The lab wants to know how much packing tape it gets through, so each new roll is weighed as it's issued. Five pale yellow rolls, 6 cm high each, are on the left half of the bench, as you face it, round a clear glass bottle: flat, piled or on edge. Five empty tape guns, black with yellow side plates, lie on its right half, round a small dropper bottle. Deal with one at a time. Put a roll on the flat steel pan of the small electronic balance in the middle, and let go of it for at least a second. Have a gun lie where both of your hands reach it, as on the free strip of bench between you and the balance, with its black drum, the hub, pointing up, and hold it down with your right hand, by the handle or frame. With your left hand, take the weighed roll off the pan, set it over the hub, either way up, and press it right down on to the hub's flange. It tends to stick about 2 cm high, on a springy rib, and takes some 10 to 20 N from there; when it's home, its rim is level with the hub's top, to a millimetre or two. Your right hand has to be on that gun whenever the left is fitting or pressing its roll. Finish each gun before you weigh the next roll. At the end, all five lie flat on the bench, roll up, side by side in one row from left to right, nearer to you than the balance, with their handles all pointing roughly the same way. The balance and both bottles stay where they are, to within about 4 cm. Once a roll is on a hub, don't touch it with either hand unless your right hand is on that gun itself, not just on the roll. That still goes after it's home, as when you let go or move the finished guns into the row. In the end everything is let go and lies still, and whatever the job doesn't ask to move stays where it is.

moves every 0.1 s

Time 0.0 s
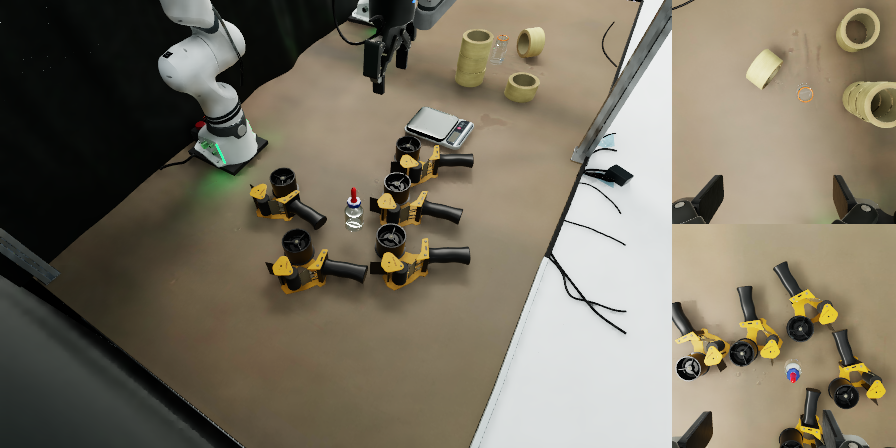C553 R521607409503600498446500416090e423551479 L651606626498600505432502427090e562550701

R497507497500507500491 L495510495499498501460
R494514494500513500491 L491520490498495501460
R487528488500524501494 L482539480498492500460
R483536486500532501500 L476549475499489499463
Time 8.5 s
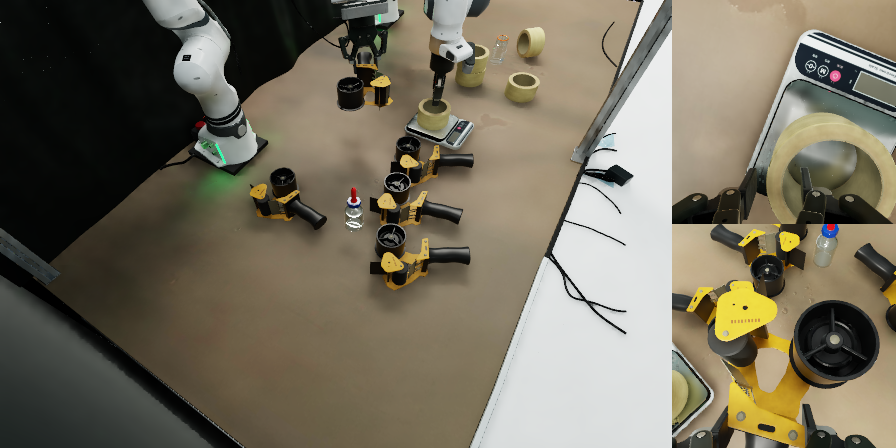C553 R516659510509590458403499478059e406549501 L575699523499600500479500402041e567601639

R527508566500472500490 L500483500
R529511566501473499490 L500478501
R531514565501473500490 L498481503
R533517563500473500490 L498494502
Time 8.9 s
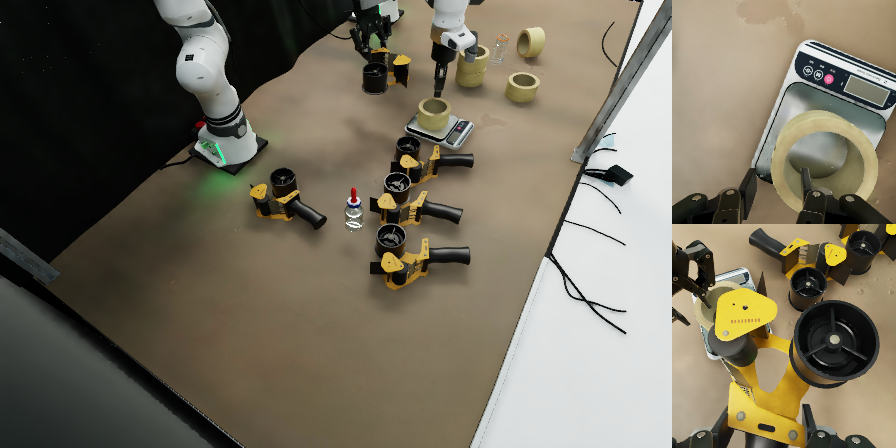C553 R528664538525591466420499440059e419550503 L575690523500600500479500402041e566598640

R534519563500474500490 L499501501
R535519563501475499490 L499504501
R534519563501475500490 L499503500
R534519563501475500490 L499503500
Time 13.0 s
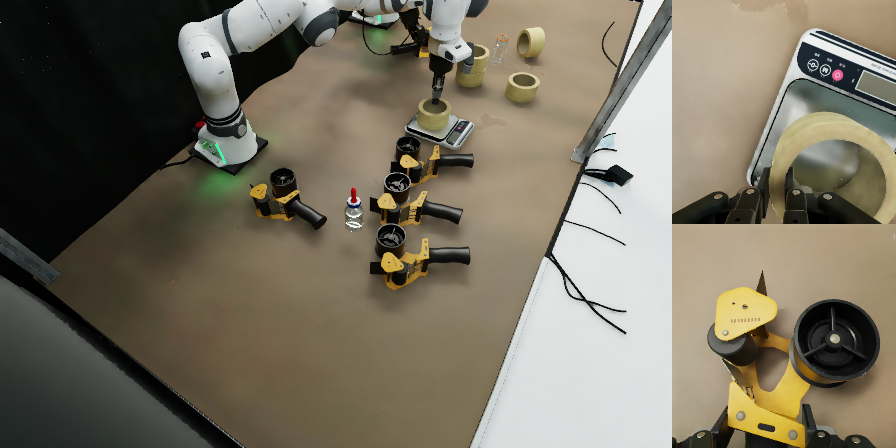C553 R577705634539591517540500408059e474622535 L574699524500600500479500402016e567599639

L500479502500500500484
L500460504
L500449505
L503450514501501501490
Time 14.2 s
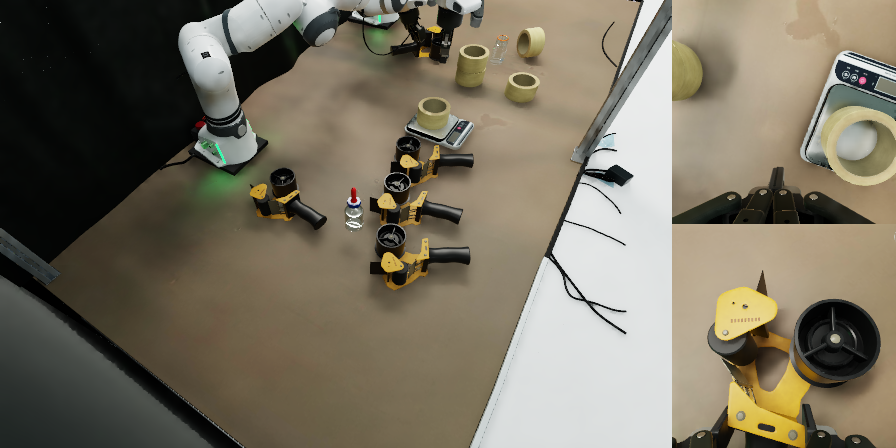C553 R577706635539591517540500408059e474622535 L580673540501600501475501403000e568576655

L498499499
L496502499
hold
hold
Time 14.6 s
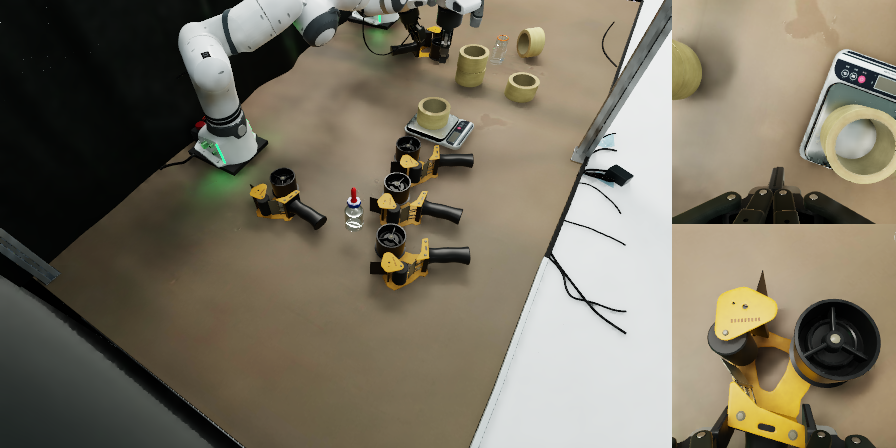C553 R577706635539591517540500408059e474622535 L579673540501600501475501403000e568576655

hold
hold
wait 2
L498506493500500500540
R500502500 L496513487499499500540
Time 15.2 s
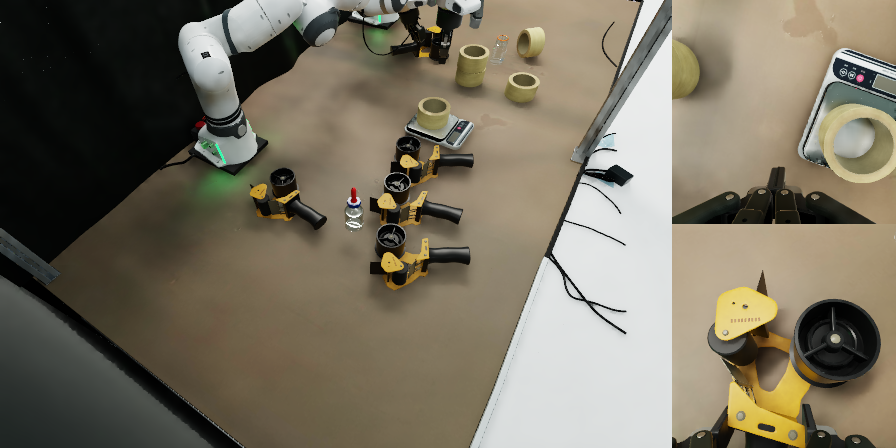C553 R577706635539591517540500408059e474622535 L578675538500600501475501403006e568578653

L492524475499498500538
L492530468499497500529
L493529469500498499520
L495526477501498499512
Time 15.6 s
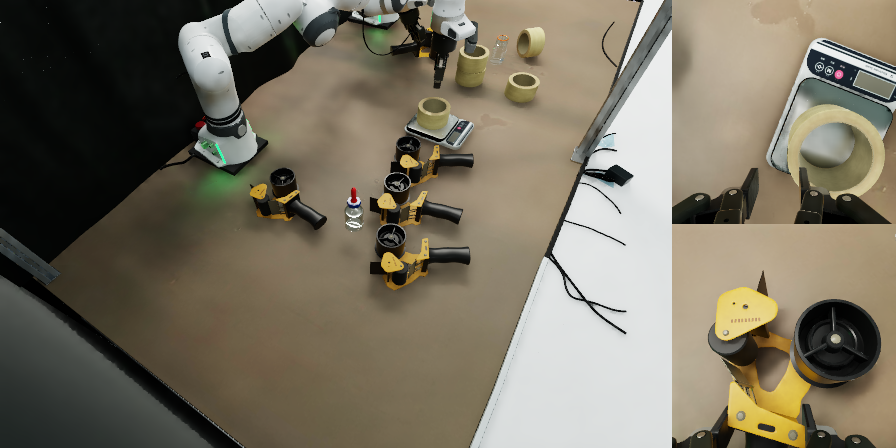C553 R577706635539591517540500408060e474622535 L575686528499600500477500403038e567590644

L499521488
L501521495
L502521499
L501518499
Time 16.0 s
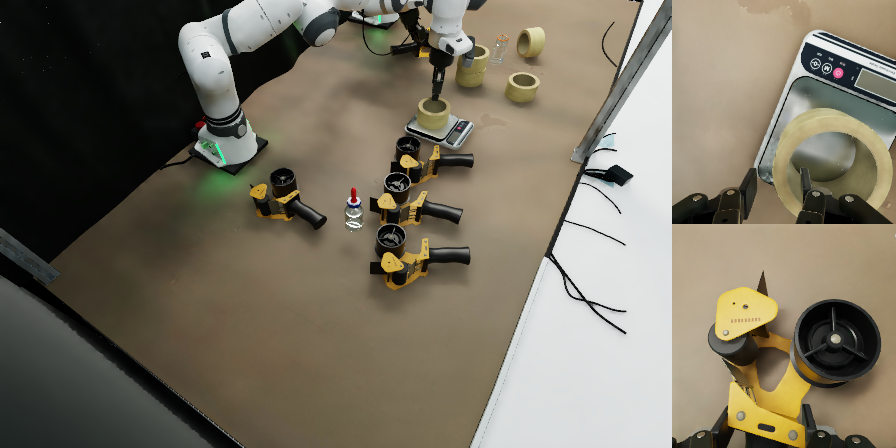C553 R577706635539591517540500408060e474622535 L574695525499600501479501402040e566597640

L501514499
L501512499
L501506499500500499460
L501501499500500499460
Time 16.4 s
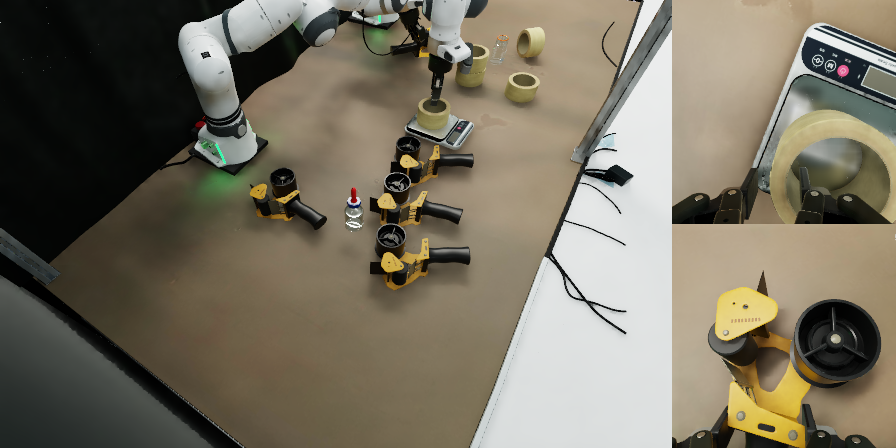C553 R577706635539591517540500408060e474622535 L574700525499600501479501402034e566599639

L502498499499500499461
L502499500500500499471
L501500501500500499481
L500500501500500500483
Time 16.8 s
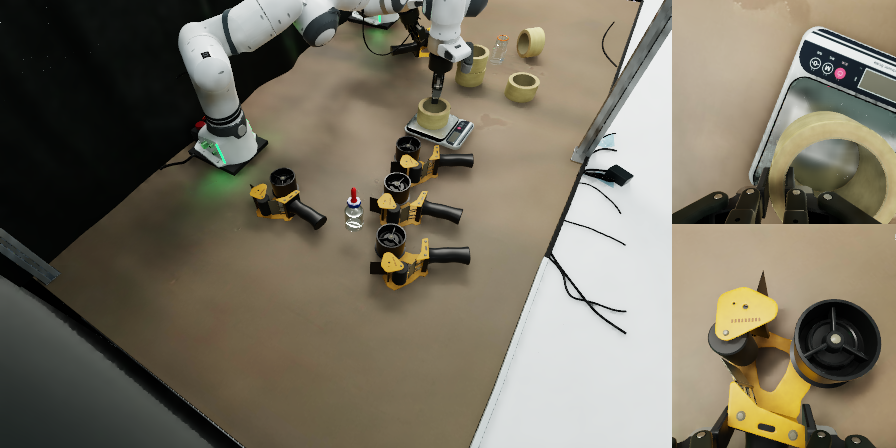C553 R577706635539591517540500408060e474622535 L574700524500600500479500402016e566599640

L500489502500500500484
L501479503500500500484
L501461504
L500450504
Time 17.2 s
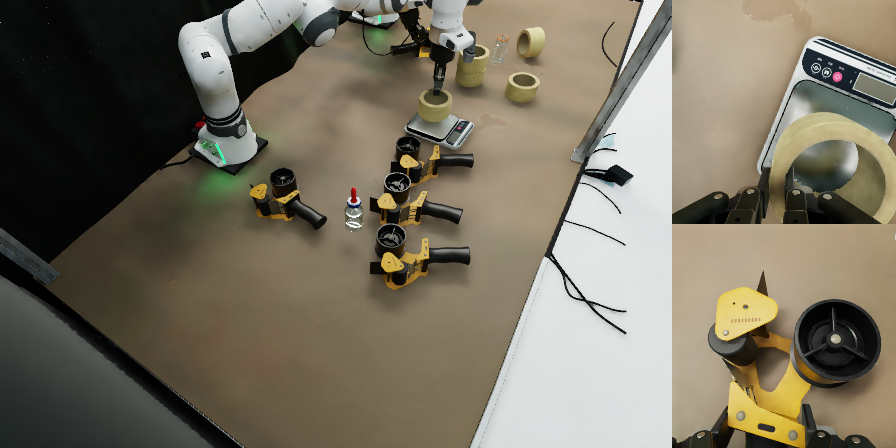C553 R577706635539591517540500408060e474622535 L575689526501600500479500402016e566593642

L502450513
L505455521500502501490
L511473540500504501490
L515486554500504501490
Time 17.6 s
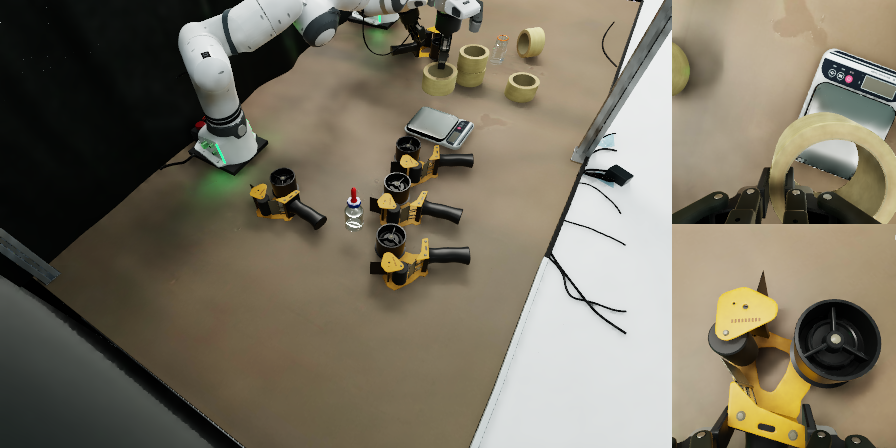C553 R577706635539591517540500408060e474622535 L578674538500600502475502403016e567579653

L516498564499504501490
L515500563498505501490
L515500562498505500490
L515500561498505500490
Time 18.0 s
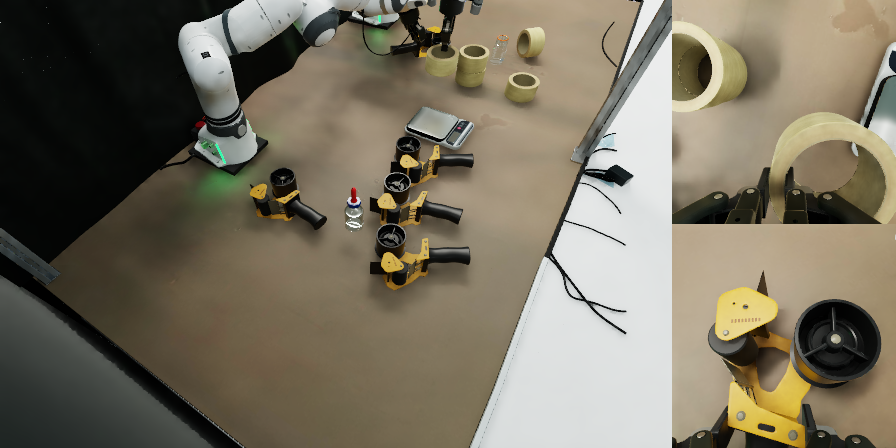C553 R577706635539590517540500408060e474622535 L585674561500600501470501405016e566562670

L515500561499505500490
L516499561499505501490
L516499561499505501490
L516499561498505500490
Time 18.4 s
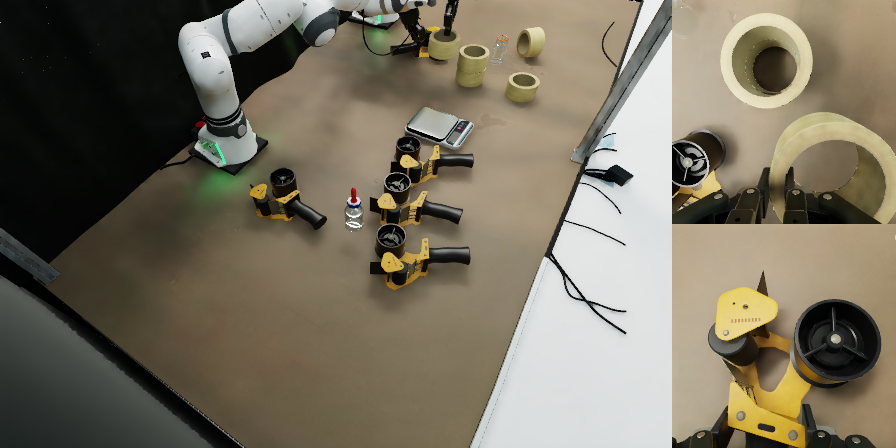C553 R577706635539590517540500408060e474622535 L592674588500600502463502407016e559553688

L516500561498505500490
L515500560498505500490
L516499558499504500490
L515499556499504500490
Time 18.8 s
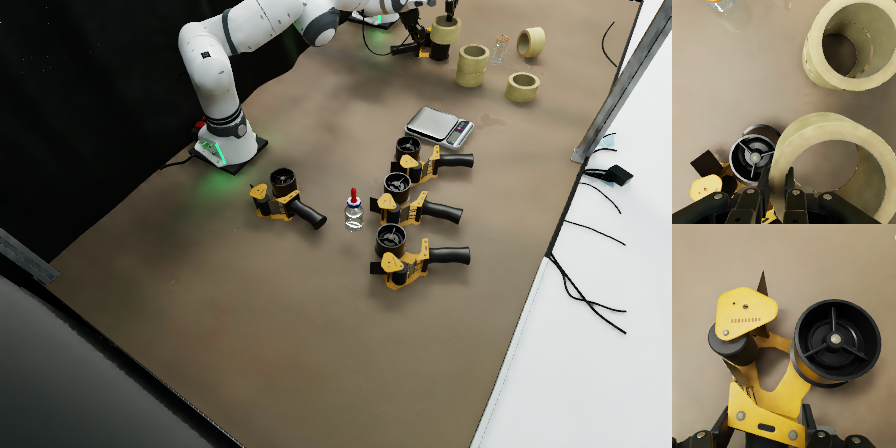C553 R577706635539590517540500408060e474622535 L600675617500600501456501410016e547548706

L511500550499503500490
L509502546
L505509532
L503515521
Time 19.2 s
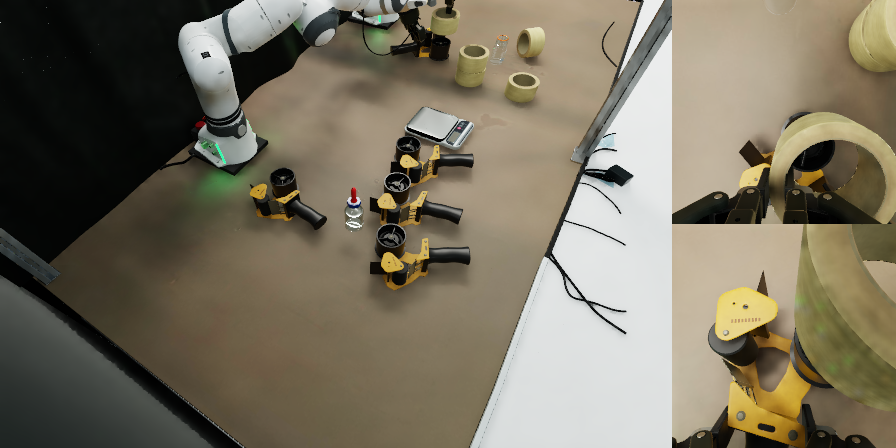C553 R577706635539590517540500408060e474622535 L602678635500600501455501411016e541548715

L502522508
L502525503
L502522500
L503516500
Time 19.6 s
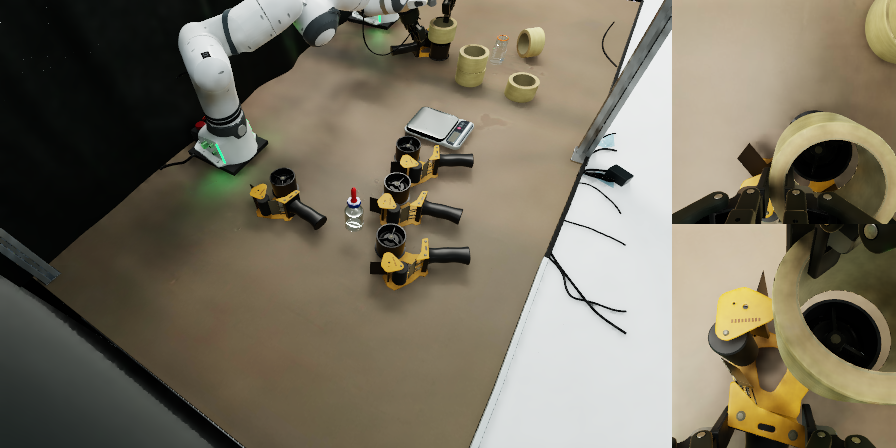C553 R577706635539590517540500408060e474622535 L602688637499600501455501411016e544548711

L503506499
L502500498
L502498497
L502498497
L502498498
L501499498
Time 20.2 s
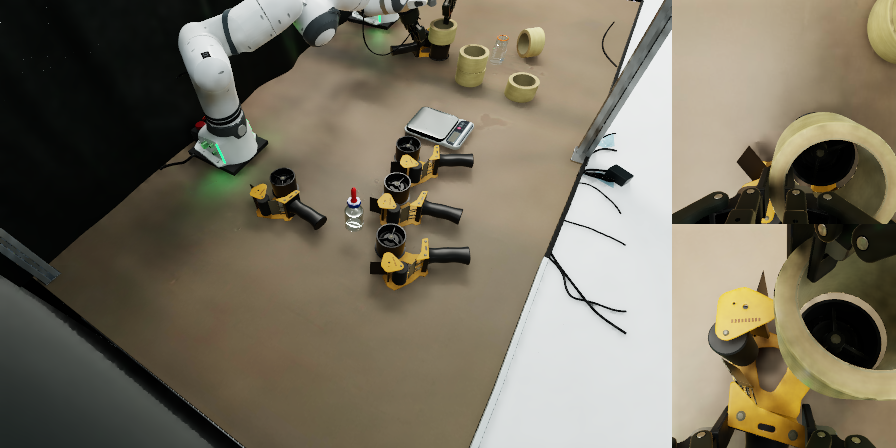C553 R577706635539590517540500408060e474622535 L603689637500600501455501411016e545548710

L501499499
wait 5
L500504500
L500509500
L500513500
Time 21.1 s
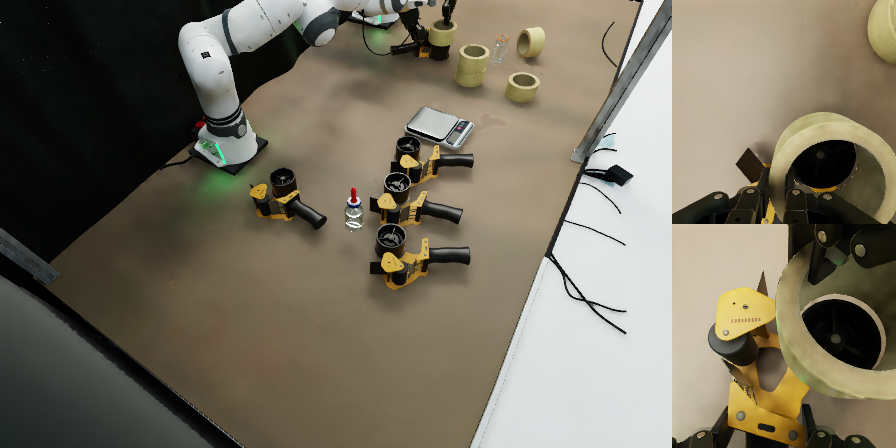C553 R577706635539590517540500408060e474622535 L603689637500600500454500411016e546548710

L500514500
L500514500
L500516500
L501516499
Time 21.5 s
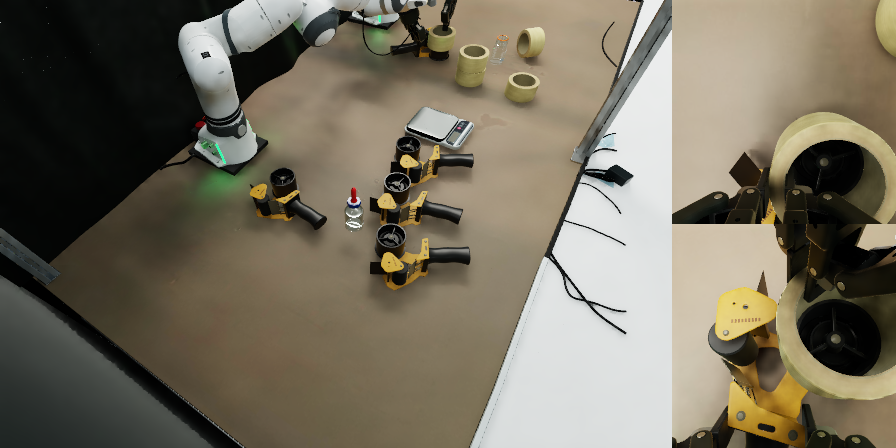C553 R577706635539590517540500408060e474622535 L603696637500600500454500411016e550548705

L501514499
L500507500500500500518
L500503500500500500518
L500501500500500500518
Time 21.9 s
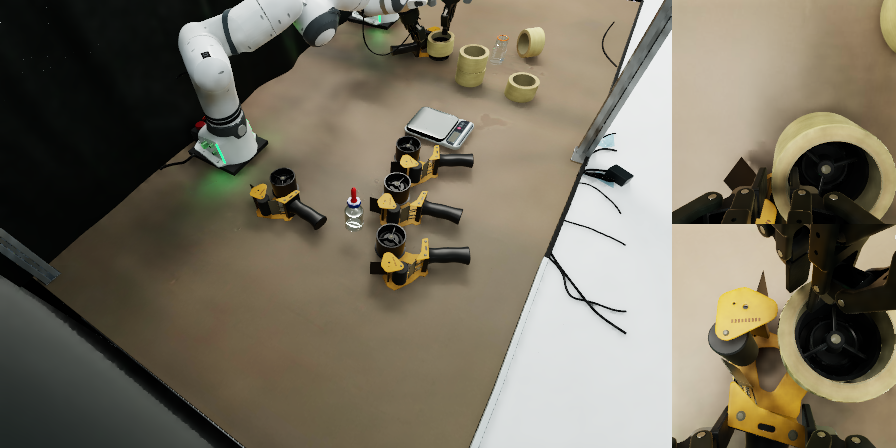C553 R577706635539590517540500408060e474622535 L603699637500600500454500411023e553549703

L500501500500500500510
L499491500
L499481500
L492484490502500505540
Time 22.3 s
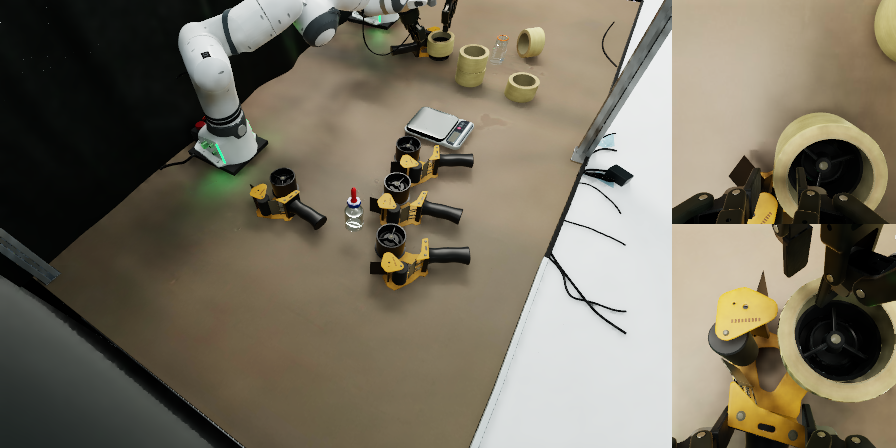C553 R577706635539590517540500408060e474622535 L604695637501600500454500411034e550548705

L486495480505500510540
L485509473506501512540
L489512475505500510533
L493514488502500505524
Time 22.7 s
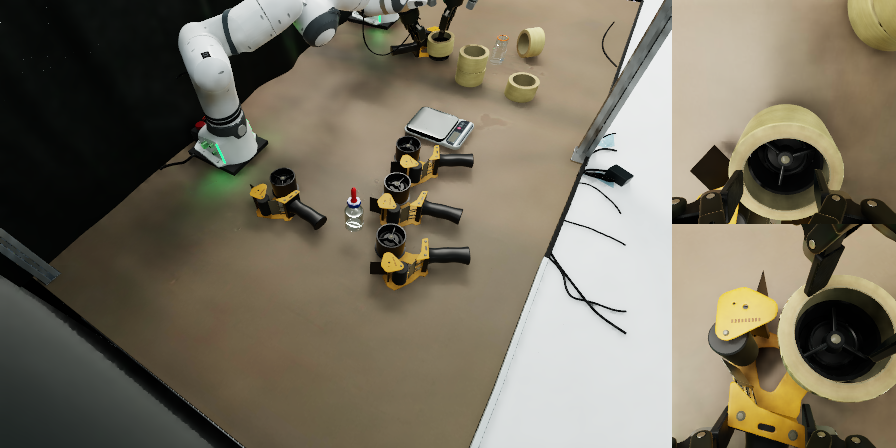C553 R577706635539590517540500408060e474622535 L598696628487599507454500411067e557550697

L497515497500500502515
L500515502500500500506
L500514501
L500513499
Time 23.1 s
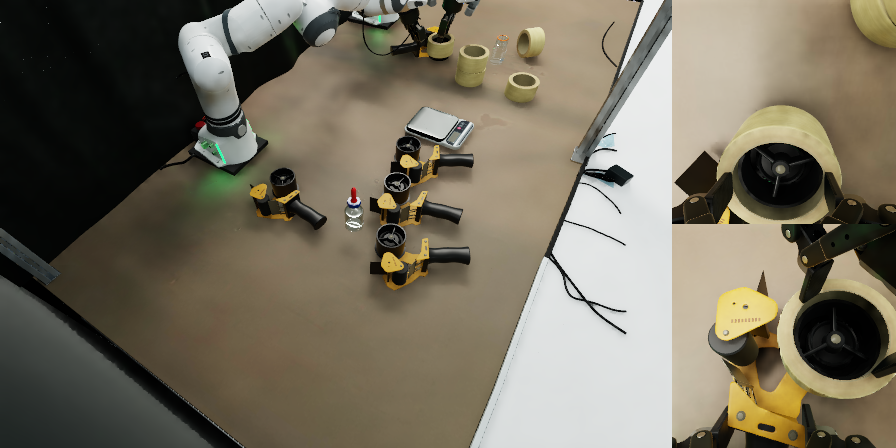C553 R577706635539590517540500408060e474622535 L598701628486599507454500411078e561551694

L500512500
L499511500
L499509501
L500506501
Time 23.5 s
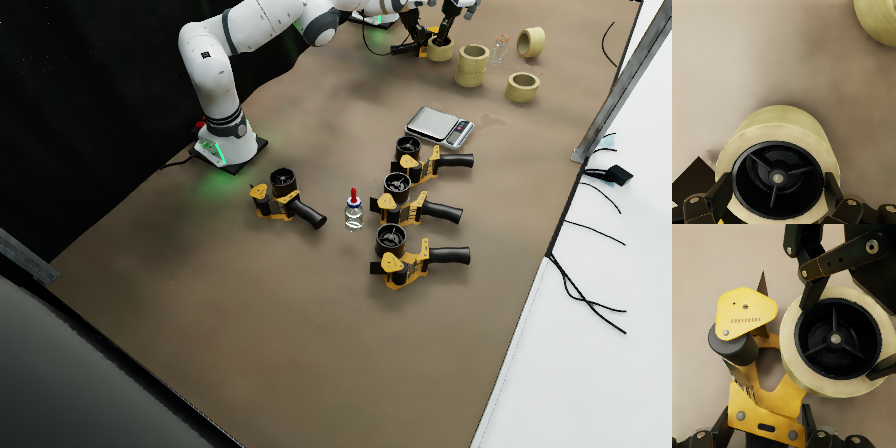C553 R577706635539590517540500408060e474622535 L598704627486599507454500411078e563552692

L500504501
L500503501
L500503501
L500503501
L500503501
L500503501
L500503501
L500503501
L500503501
L500503501
L500503501
L500503501
L502493499
L504483498
L514469493500500500500
L521462490499500499500
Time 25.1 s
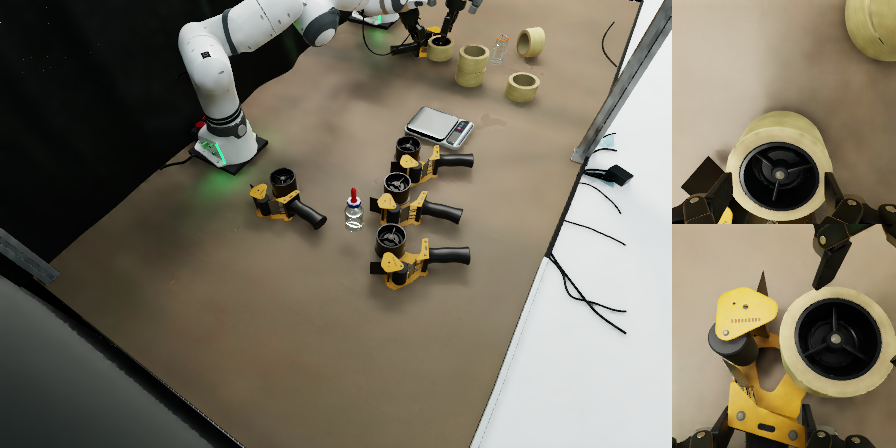C553 R577706635539590517540500408060e474623536 L602696625487599507454500411078e561551694

R500501499499500500516 L534467484498499498500
R500501499499500500517 L541473481498499496500
R500501499499500500516 L530473478499498497500
R500500499499500500510 L514469477500496498500
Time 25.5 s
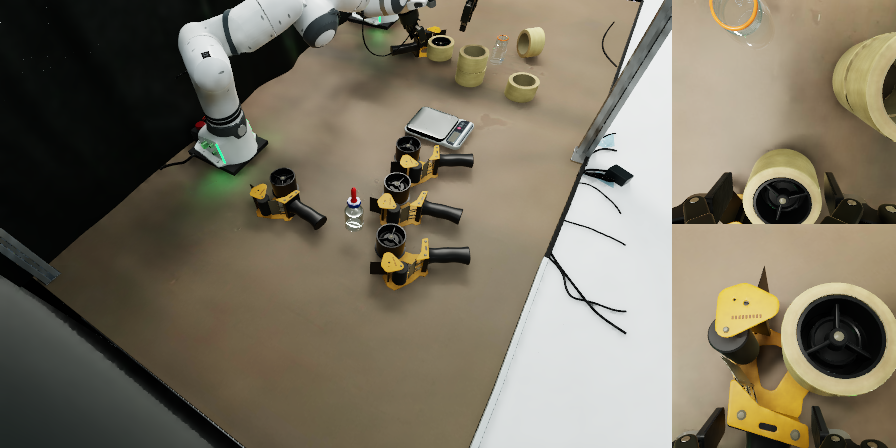C553 R577707635538591517540501408074e474623536 L615686618492600504456500410078e562551695

R497487497 L505476462499491497462
R492478495 L509487449498486495462
R491468493499501501500 L510501449499487495465
R492466492 L510506456500489496475
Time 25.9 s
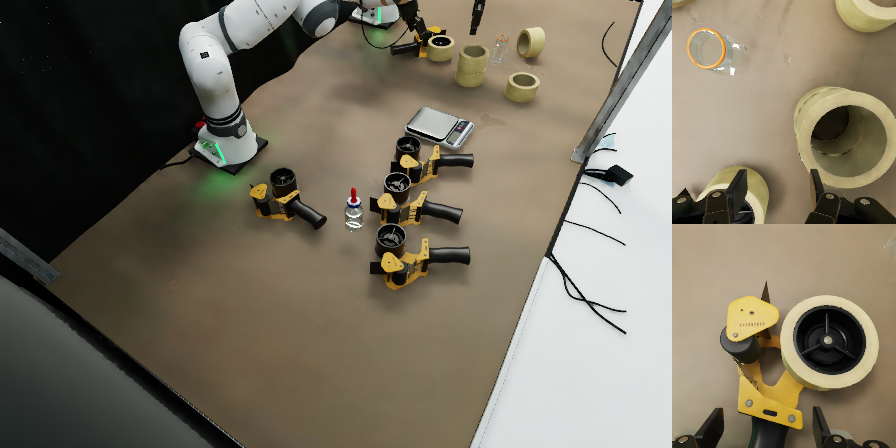C553 R575697634539591517540500408076e474613532 L619681598498600501474500404052e566554688

R485477477498510505505 L507504473500493497484
R476487462497519508505 L504503483500496498494
R469495445497525510500 L501502495
R466497440499528510500 L500499498
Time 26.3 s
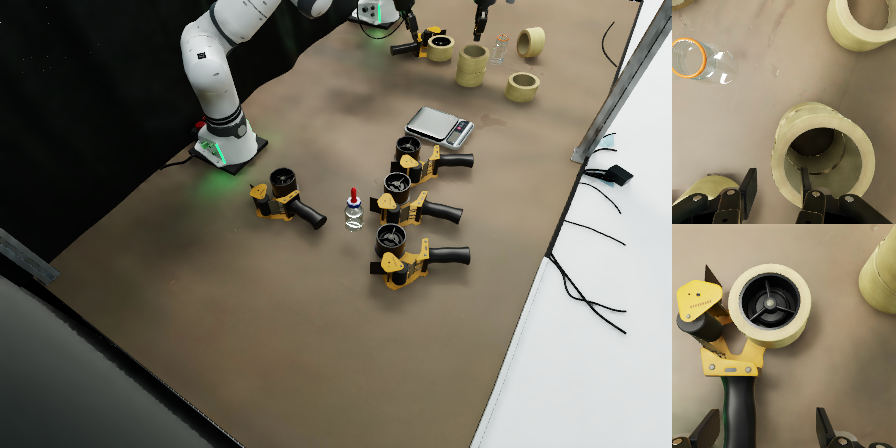C553 R568691621532594506516501401081e472599526 L621683592500600501479501402040e570557683

R463501436499530510500 L500497500
R463500438500530509500 L499497500
R462499439501530509500 L499498500
R463499439502530508500 L499498500
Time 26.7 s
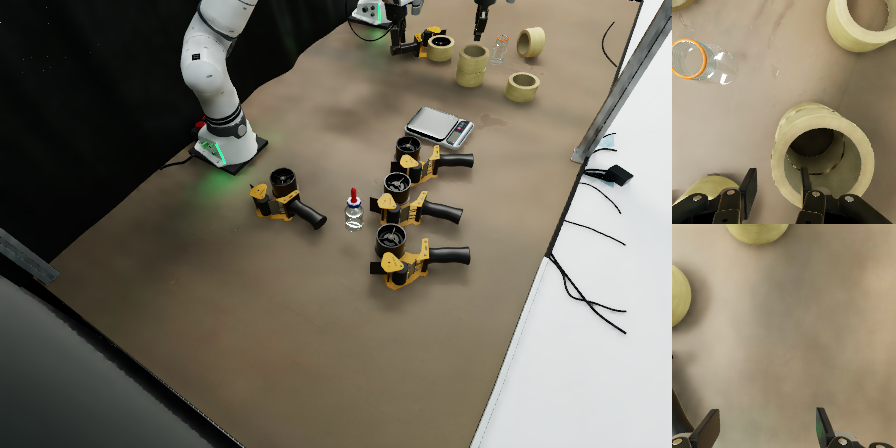C553 R552691591516598494465500406081e465579513 L621682592500600500479500402040e570557683

R464499439503530506500
R463499440503530505500
R462499440503530504500
R463499440503530503500
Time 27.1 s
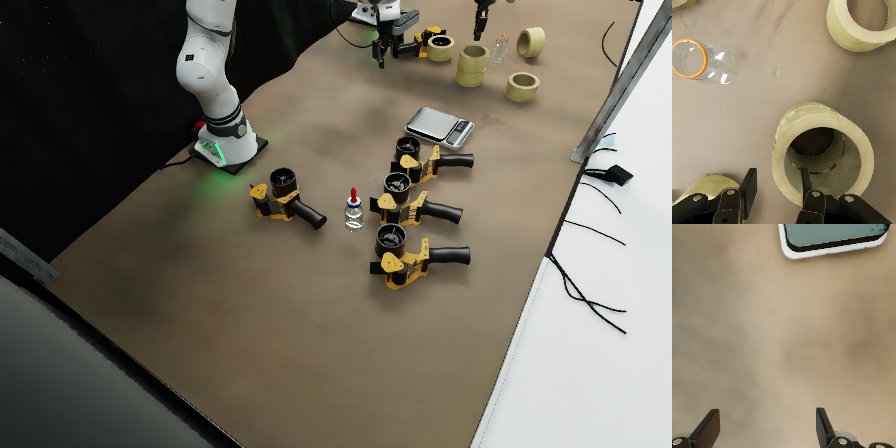C553 R538691566506600493427500432081e453565504 L621682592500600501479501402040e570557683

R464500440503530502500
R463500440503531501500
R464499440502531500500
R463499440501531500500
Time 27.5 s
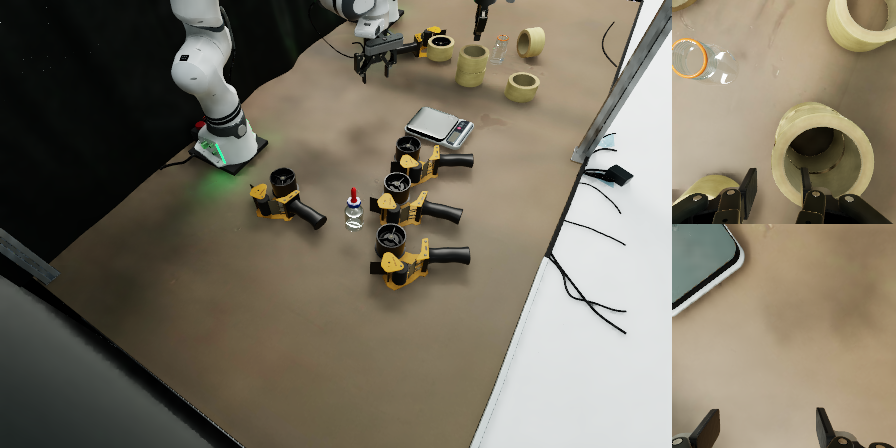C553 R524690541502600495404500473081e436555499 L620682592500600501479501402040e570557683

R463500441500532500500
R464500441500532500500
R464500441499532500500
R465499440499532500500
